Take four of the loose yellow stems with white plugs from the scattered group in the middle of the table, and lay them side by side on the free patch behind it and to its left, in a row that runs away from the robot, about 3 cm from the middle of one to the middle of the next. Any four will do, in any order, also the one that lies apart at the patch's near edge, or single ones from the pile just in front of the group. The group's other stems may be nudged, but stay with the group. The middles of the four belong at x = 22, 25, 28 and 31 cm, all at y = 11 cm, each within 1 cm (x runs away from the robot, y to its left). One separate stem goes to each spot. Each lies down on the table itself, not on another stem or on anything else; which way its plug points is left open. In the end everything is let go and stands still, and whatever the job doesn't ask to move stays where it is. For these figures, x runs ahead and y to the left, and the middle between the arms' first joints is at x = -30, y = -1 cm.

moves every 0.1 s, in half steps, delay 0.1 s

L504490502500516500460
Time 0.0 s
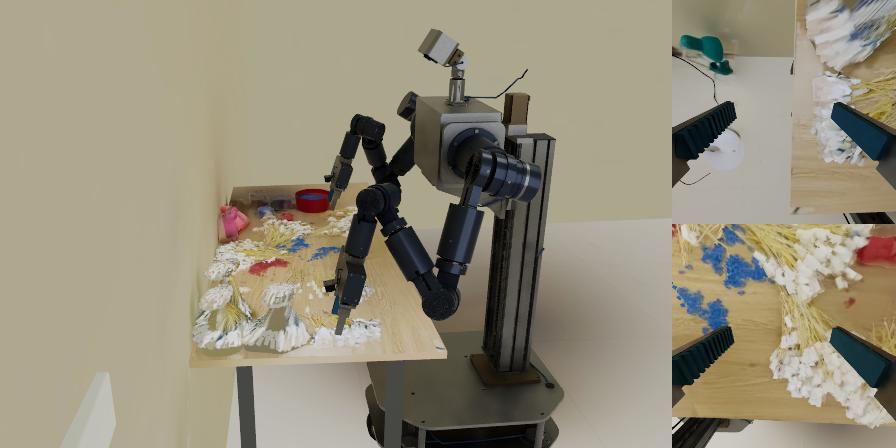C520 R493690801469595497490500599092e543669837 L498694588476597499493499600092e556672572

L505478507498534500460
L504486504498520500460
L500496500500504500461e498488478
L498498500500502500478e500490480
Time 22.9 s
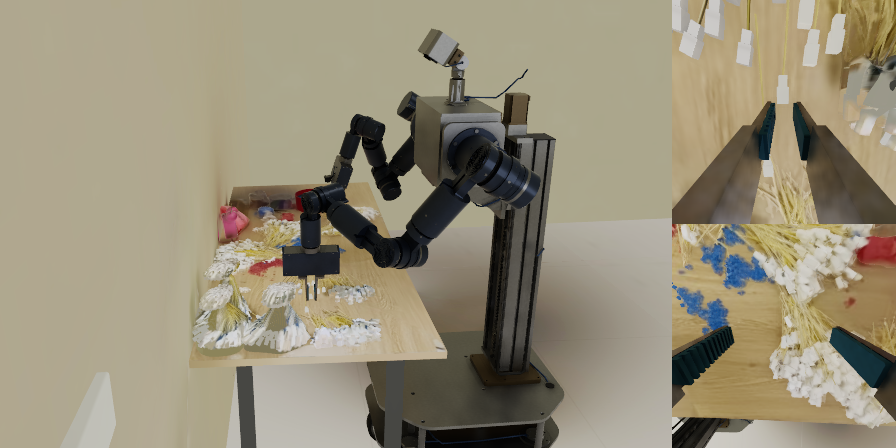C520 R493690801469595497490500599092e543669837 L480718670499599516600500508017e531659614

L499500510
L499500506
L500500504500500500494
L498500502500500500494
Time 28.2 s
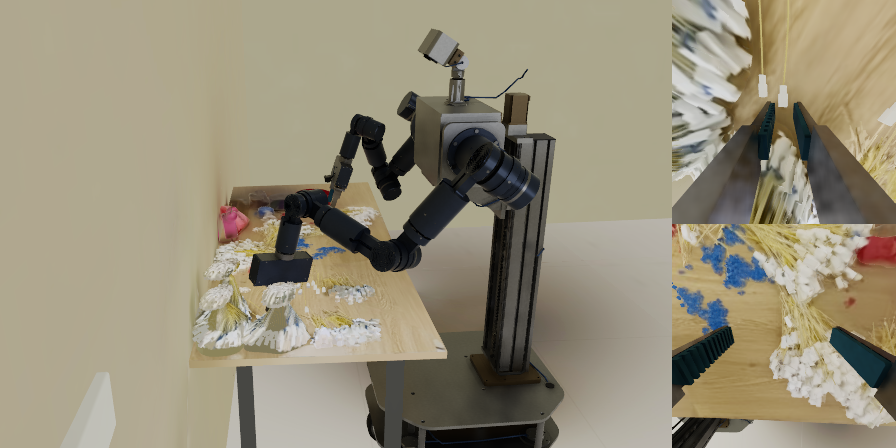C520 R493690801469595497490500599092e543669837 L454711640477597504583517553018e529657604

hold
hold
hold
L534508558501520492500e502500522
L618516672502564478500e505498571
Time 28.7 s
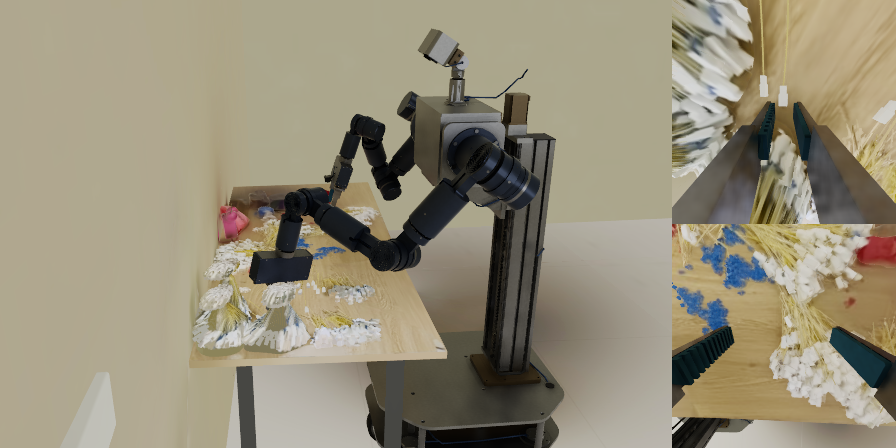C520 R493690801469595497490500599092e543669837 L456711645479598505586516548018e529656608

L680508733503592470500e510494601
L653498676504574478500e510490583
L564496567503530492500e507496533
L511500511
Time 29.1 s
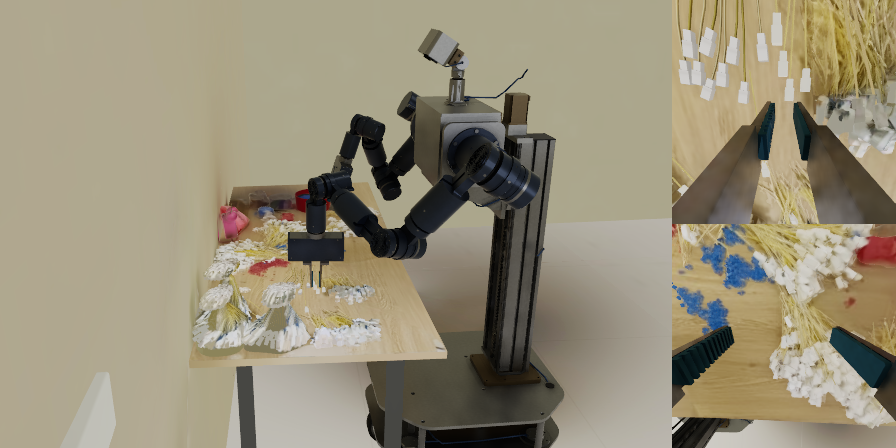C520 R493690801469595497490500599092e543669837 L485712680499599513600501501018e530655621

hold
hold
hold
L500510498
L498518496
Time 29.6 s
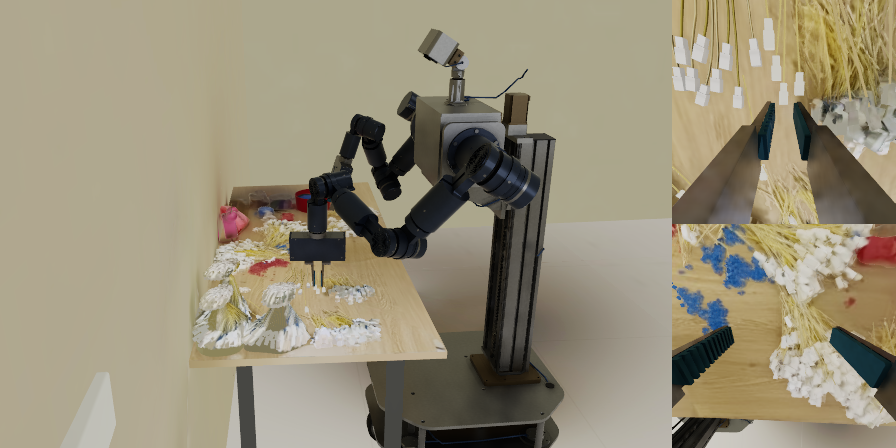C520 R493690801469595497490500599092e543669837 L485713679500599513600500501018e530656621

L498520498
L500520500
L500516500
L500512500
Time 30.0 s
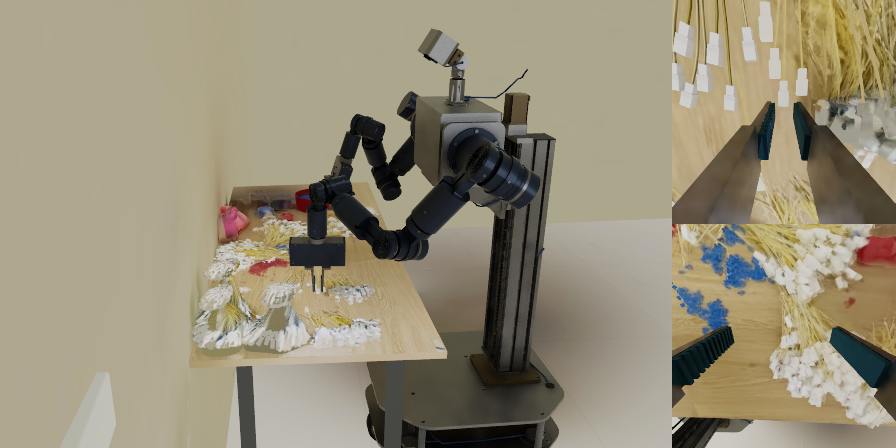C520 R493690801469595497490500599092e543669837 L484716679500599513600500501018e531657621

L500508500
L500506500
L500504498500502500493
L500500500500502500493
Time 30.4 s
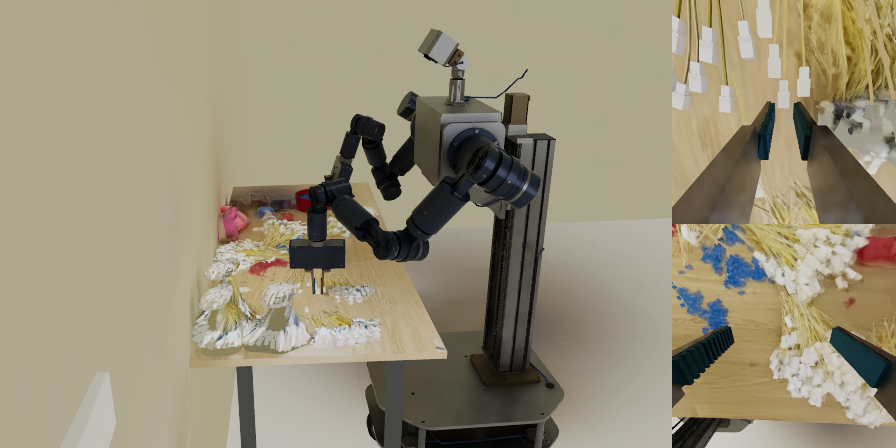C520 R493690801469595497490500599092e543669837 L484718679500599512600500500013e531657621

L500500500
hold
L500502500500500500494
L500500500500500500494
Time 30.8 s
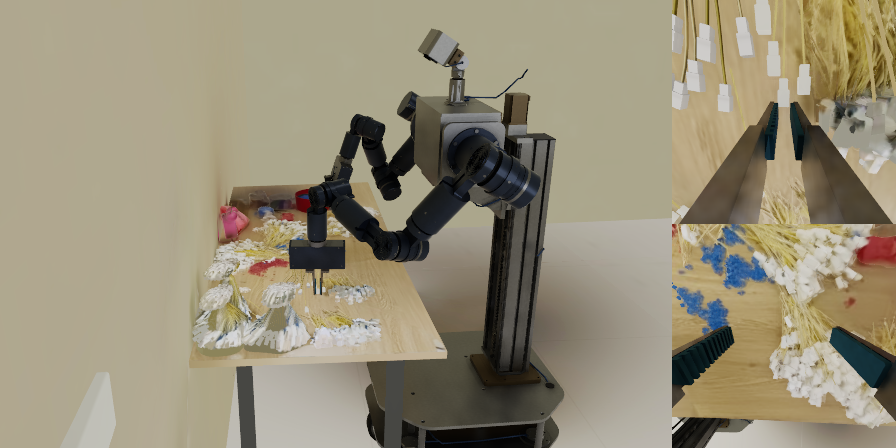C520 R493690801469595497490500599092e543669837 L484718679500599512600500500009e531657621

hold
hold
hold
L500488500
L500476500
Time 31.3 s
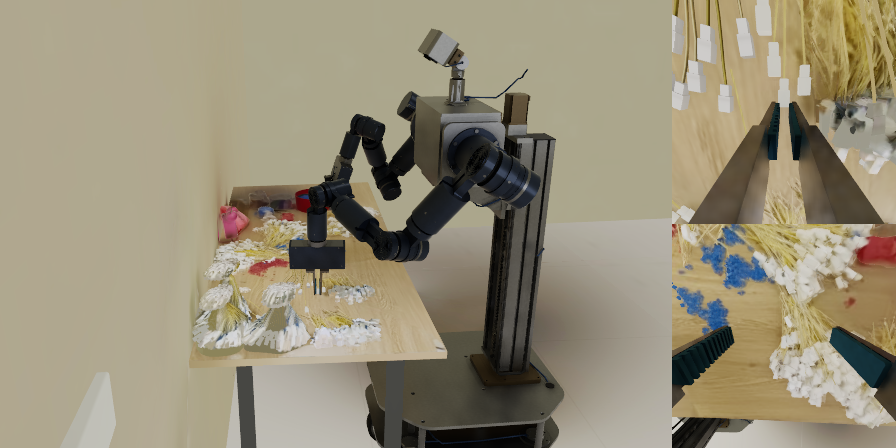C520 R493690801469595497490500599092e543669837 L485718679500599512600500500009e531657621

L500474500
L500474500
L500472500
L500472502
